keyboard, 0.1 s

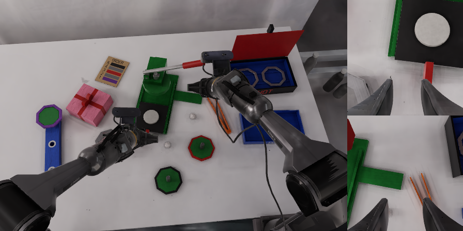R 112 707 421, -6 87 50, 100 5 3, 33. L -123 788 306, 3 87 49, 100 0 -6, 27. Camera 860, 0 91 42, 100 0 0

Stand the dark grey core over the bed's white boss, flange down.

R> a11 f5 s10 q1 L> a10 s1 q2 z42
